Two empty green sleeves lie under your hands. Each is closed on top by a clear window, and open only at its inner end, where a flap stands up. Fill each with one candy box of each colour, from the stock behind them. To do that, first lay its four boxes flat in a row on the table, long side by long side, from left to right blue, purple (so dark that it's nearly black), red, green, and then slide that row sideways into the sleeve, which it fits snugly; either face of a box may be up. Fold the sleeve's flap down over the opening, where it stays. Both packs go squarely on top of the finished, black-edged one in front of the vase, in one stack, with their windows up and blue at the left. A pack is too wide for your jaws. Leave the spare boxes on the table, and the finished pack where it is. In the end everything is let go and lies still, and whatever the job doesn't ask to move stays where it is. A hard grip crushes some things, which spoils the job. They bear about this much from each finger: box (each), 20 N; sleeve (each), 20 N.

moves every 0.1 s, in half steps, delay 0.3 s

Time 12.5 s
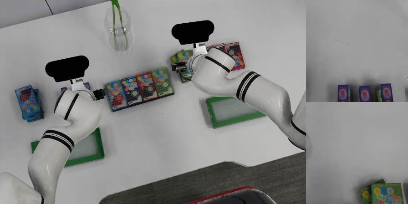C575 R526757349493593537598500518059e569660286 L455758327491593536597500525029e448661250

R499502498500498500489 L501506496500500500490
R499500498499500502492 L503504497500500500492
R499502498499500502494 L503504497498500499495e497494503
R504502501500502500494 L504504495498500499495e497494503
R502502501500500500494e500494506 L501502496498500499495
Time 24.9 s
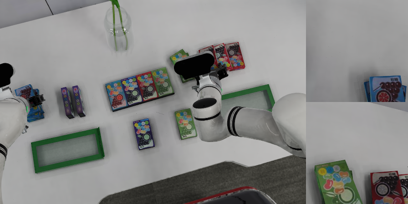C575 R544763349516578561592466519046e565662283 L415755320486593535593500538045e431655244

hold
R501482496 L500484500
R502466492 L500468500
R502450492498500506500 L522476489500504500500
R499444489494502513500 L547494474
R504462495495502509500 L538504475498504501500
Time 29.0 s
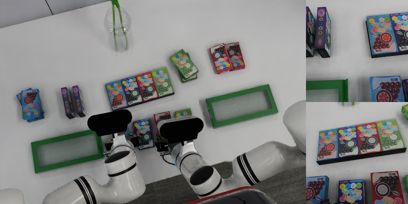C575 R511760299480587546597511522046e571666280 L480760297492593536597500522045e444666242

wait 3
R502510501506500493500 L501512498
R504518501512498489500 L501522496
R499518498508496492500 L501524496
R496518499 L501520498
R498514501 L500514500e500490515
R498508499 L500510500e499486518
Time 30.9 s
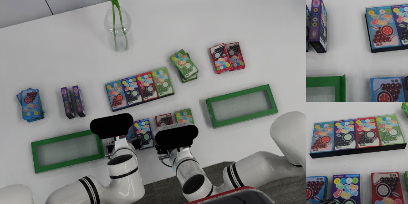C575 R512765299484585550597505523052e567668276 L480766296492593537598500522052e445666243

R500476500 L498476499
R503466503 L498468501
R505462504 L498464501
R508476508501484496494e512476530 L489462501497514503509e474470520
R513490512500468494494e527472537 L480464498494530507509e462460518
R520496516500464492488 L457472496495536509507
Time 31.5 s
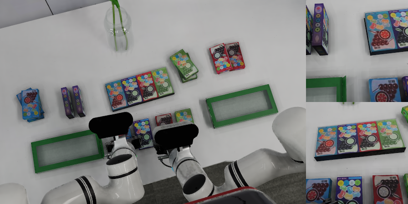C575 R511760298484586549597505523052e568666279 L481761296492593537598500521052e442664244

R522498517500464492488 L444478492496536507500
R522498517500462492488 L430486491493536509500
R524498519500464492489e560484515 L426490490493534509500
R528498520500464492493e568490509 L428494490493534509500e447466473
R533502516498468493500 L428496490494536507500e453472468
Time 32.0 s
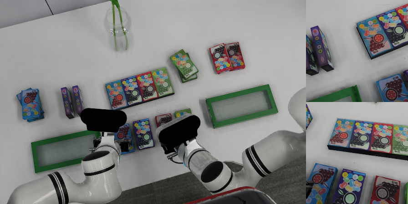C575 R514758299474587542584499554035e576659287 L470753294497594533599507489060e430653245

R534502518498466493500 L429500486494532507500
R531500521500464492500e545468517 L425500487494532507500
R533498524500464492500e545472511 L429500488494534507500
R534502520498466493500 L427496492494534507500e474474476
R537502523498466491500 L432496491494534507500e477484473
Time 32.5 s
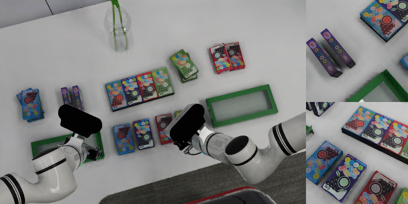C575 R520758303468589531560494580029e586652292 L453753290501596528588512455060e419643240

R530498525500464492500e516460517 L431500487494530507500
R529498523500464492500e518472509 L429502486494532507500
R529500521498468491500 L430498491494534507500
R526500520498468493500 L434500492494532507500e489504474
R520500518500472494500 L441502494496528505500e492518471
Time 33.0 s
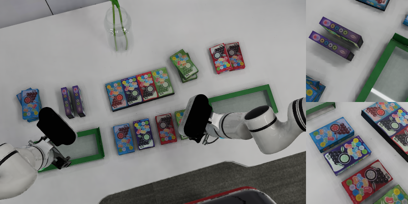C575 R527758307466592518527492596029e591644296 L435753286503598521566514426060e413637236

R515502513499484496500 L463508485495516503500
R512504508499484496500 L472512488495514503500
R513504506499482496500 L474510497497518503500
R512504508497486495500 L477512493495514503500
R510502507499490496500 L485510494496512501500
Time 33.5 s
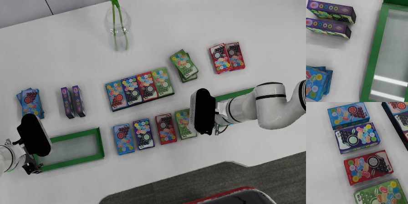C575 R530758309467594510504491600029e592640297 L422754285502598517546514412060e411636232

R507502504499496498500e517516490 L492506498498508499500e502512494
R507504498499490498500e521524485 L496508499500508500500
R514510496497490495500 L499512498498510501500
R512510495497492495500 L499512498498510501500
R504506499499492498500e510522488 L502510501498510501500
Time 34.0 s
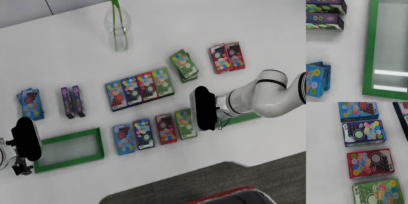C575 R531758311468595505489491599029e593641296 L416756284502599515533514407060e412639232

R504504499499490498500e513526485 L500510500498510501500
R512510495497492495500 L500510500498512501500
R510508494497494497500 L502508501498508501500
R503504497 L505504504
R505502497e506510493 L505502504
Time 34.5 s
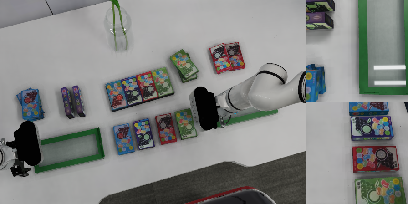C575 R532760311471596502480492598029e594645294 L414759283501599513524512404060e413641233

R505502497e506510493
R505504495
R504504495
hold
hold
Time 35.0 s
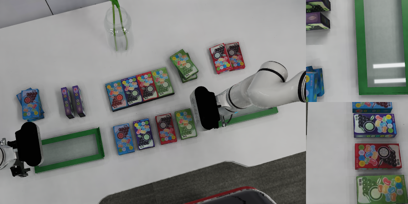C575 R533760311471596500478493597029e595647293 L414759283500599512522512403060e414641234

hold
hold
R501512498 L501514498
R501526496 L501528498502500499500
R501528496 L502530499
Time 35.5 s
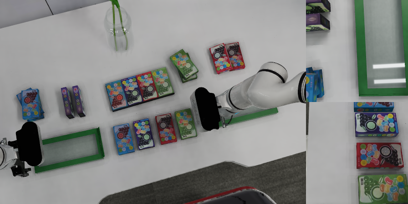C575 R533760311471596500478493597029e594647293 L415759283501599512522511403060e415642234

R499526496 L503526497
R494518498e496526484 L506518502
R490512497e496524484 L508514500
R484508491 L515506504
R476504491 L519502507500502500500
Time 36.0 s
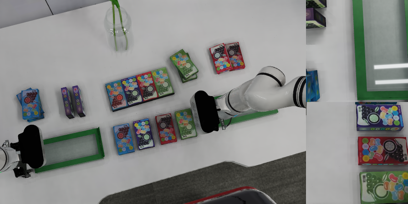C575 R533766311471596501478493597029e593651292 L415765283501599513521512403060e416646234

R465500492 L518500509
R465500492 L517500507
R479500494 L510500503
R480500496 L507500504500504500500
R482500497 L507500504
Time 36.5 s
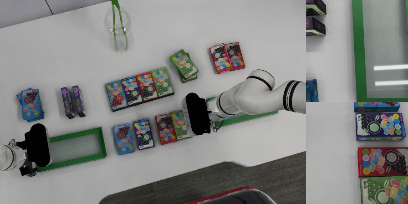C575 R528767309471596500479493598029e590654290 L418766284501599513521512403060e418647235

R477498493 L510500503
R488500497 L506500500
R490500499e493508494 L506500502
R490500499e493510494 L504500501
R489502495 L506500502
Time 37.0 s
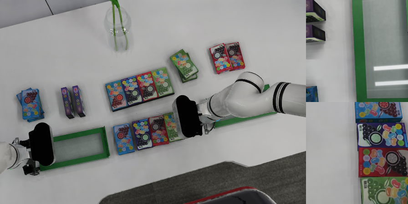C575 R522767308471596500479493598029e586655290 L420766285501599512520512403060e418647236

R491502495 L506500502
R488500499 L506500502
R487498501 L506500502
R492498500 L504500501
R496498501
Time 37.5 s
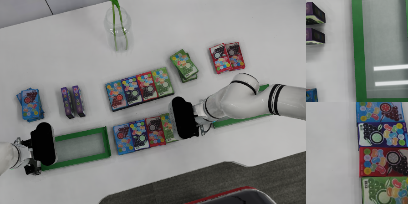C575 R520767307471596500479493597029e584656290 L421766285501599512520512403060e418647237

hold
hold
L505500504
L509500505500502500500
L513500506
L508500502
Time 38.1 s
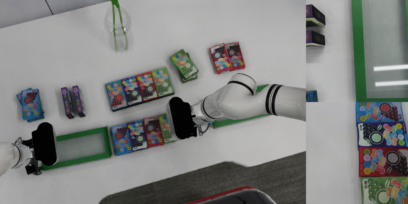C575 R519767307471596500479493597029e583656290 L421766285501599512520512403060e418647237

hold
hold
hold
R496500499
R490500497
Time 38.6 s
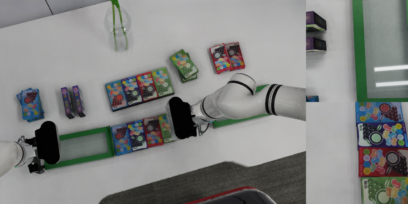C575 R519767307471596500479493597029e583656290 L423766286501599513519512403060e419647237

R490500497
R492500500
R492500500
R490500497
R492500498 L504500499
R496502499 L508500500
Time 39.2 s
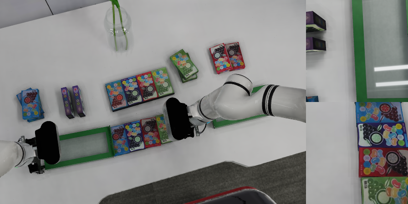C575 R517767307471596500478493597029e582656290 L423766286501599512519512403060e419647238

R496502501 L510500503
L507500504
R496500499 L510500503
R496500499 L512500503502498501500e500508494
R496500499 L513500504e502508494
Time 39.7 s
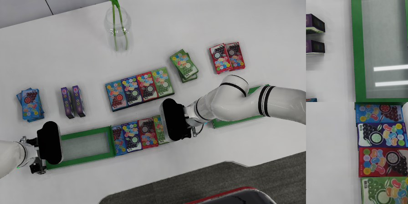C575 R515767306471596500478493597029e580656289 L424766286501599512519512403060e419647238

L509502498
R498500501 L509502498
R496500501 L510502501
R494500498 L512500501
L510500503
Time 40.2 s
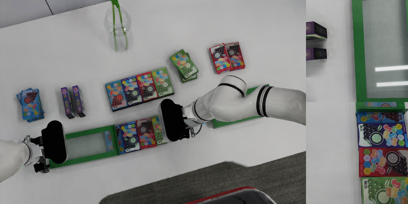C575 R514767306471596500478493597029e579657289 L426766286501599513520513403060e419648237

hold
hold
hold
hold
R498502499
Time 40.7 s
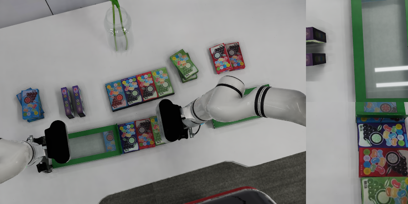C575 R513767306471596500478493597029e578657289 L428766287501599513520512403060e420648238

R492502500
R490500497
R488498497
R488500497
R487500496
R490500497 L504500501
R492498498 L508500500
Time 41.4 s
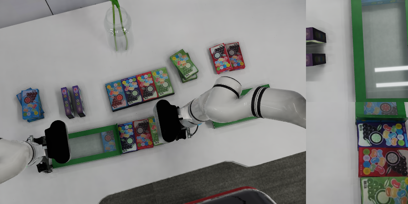C575 R512767305471596500478493597029e577657289 L428766287501599513520512403060e420648238

R494500498 L512500501
R494500498 L510500501
R494500498 L510498501
R494498500 L512500501
R492498500 L512500501
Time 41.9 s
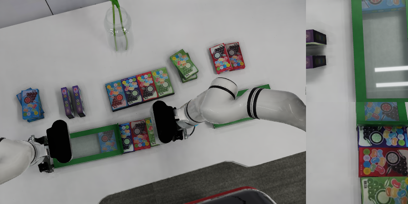C575 R510767305471596500478493597029e575657289 L429766287501599513520513403060e420648238

R494500500 L510500501
R494500498 L510500501
R494500498 L512500501
R492500498 L514500502
R494500498 L510500501
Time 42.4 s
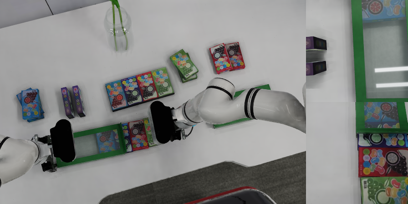C575 R509767305471596500478493597029e574657289 L431766287501599513520513403060e420648239

L506500500
hold
hold
hold
R496498499
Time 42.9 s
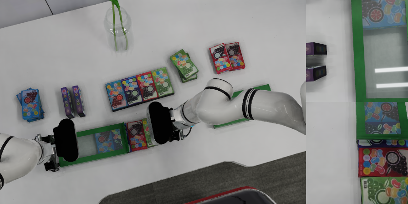C575 R508767304471596500478493597029e573657289 L433766287501599513520513403060e421648239

R492500498
R490500497
R490500497
R488500497
R490500497
R490500497
R490500497
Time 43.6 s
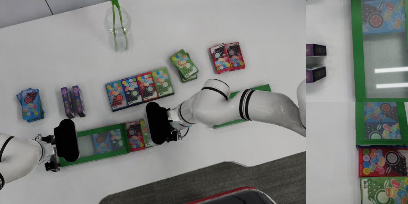C575 R506767304471596500479493597029e571657288 L433766287501599513520513403060e421648239

R491500495
R493500496 L504500501500498500500
R496500499 L508500500
R496500501 L512500501
L508500502
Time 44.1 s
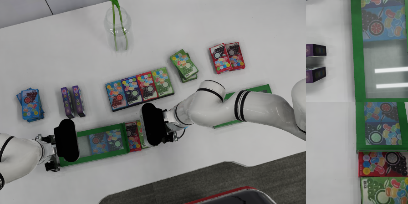C575 R504767303471596500479493597029e569657288 L433766287501599513521512403060e421648239

R496500499 L508500502e504510495
R497500497 L510500503500498500500e504510495
R495500496 L513500499
L508500500
R496500499 L508500502
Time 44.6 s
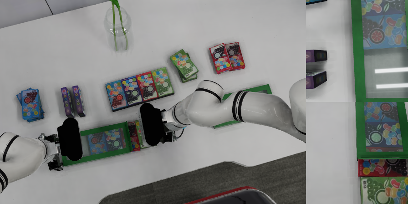C575 R503767303471596500479493597029e568657288 L436766288500599513521513403060e422649240

L508500502
R496500499 L512500503
L510500503
L504500501
Re495492505
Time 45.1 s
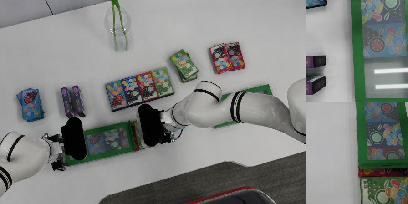C575 R502767303471596500479493597029e568657287 L438766288500599513522512403060e422649240

Re495492505
R498498506
hold
hold
hold
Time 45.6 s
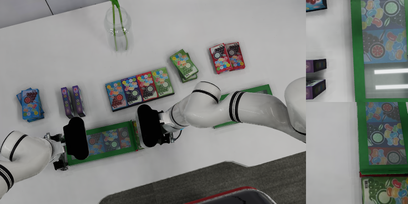C575 R501767303471596500479493597029e567657288 L439766288501599513522512403060e423650240

hold
hold
hold
hold
R496500499
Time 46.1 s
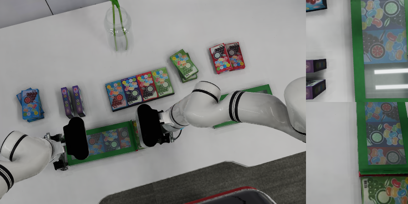C575 R501767303471596500478493597029e567657288 L439766288501599513522512403060e423650240

R492500498
R489500495
R487500494
R485500494
R486500492
R490500493 L504500501
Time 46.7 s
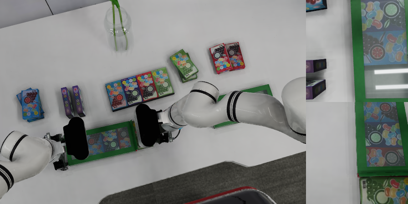C575 R500767303471596501479493597029e565656288 L439766288501599513522512403060e423650240

R493500494 L508500502
R493500494 L512500503
R495500495 L513500504
R495498495 L515500504
R495498496 L516500502
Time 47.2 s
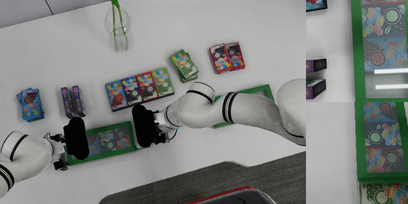C575 R498767303471596501479493597029e563657287 L439766288500599513522512403060e423650240

R493500496 L516500502
R493500494 L512500501
R493500494 L513500504
R493500494 L515500504
R493500494 L515500504
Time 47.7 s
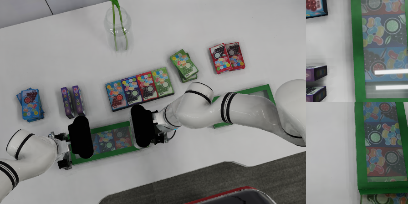C575 R498767303471596501479493597029e563657287 L441766289500599513522513403060e424650241

R493500494 L512500501
R495500495 L514500502
R493500494 L514500502
R493498494 L516500502
R493498494 L513500504
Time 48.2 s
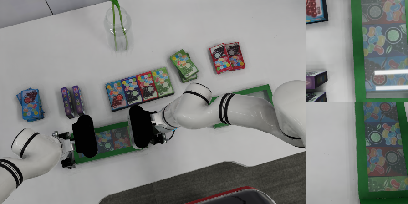C575 R497767302471596501479493597029e562657286 L444766289500599513522513403060e425650242

R495500495 L510500503
R497500495 L506500502
R497500495
R497500495
R499500498
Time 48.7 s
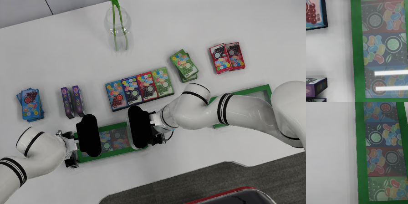C575 R496767302471596501479493597029e561657286 L446766290501599513522513403060e426651243

hold
hold
hold
R504490499501500498494 L494496500501500498494
R508480500501500498494 L489494501501500498494
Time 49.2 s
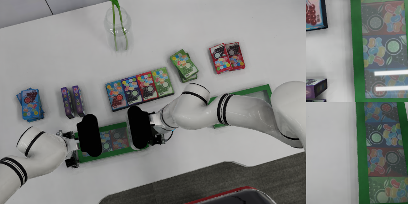C575 R496767302471596500478493597029e562656286 L446766290501599513522512403060e425651243

R513470506513498497488 L485498500509500496488
R519468507526500495488 L489502495519502493488
R505464504531496494489 L488502490524504490488
R497464503531494494495e497504497 L488498490524502490488
R484474498531496494500e481524478 L492500492524502490488
R479488488527500493500 L497504495524502490488
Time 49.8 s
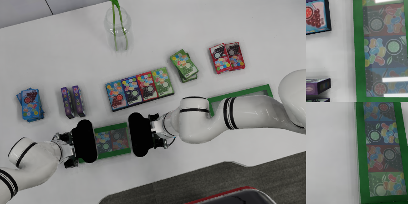C575 R498761301474596511482484597014e564653290 L446766290506597522521520404045e421651237

R472498482516498496500 L499506496512502495488
R471504486505496497500 L503506497502500499488
R492510500 L501502502502500501488e504510493
R506510502e510516493 L500502500500500500488
R515512504e523520494 L497504495500500500492
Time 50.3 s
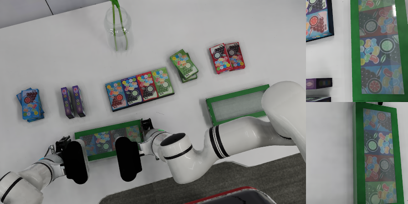C575 R494757300479593530479466592011e559656286 L446766289513592537521534408023e417653224

R520516504
R518514501
R518514503
R521518506
R519522505
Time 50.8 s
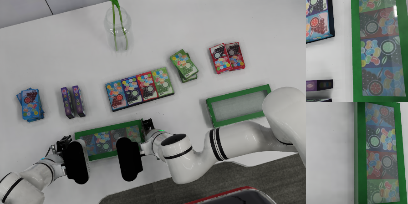C575 R495760300478593530479465591009e560658284 L446767289514592538521535408011e417654224

R512520503e516520488
R508520502e511522484
R501520498499500504500 L502500501
R493516496498498508500 L504500501
R496510499 L504500499
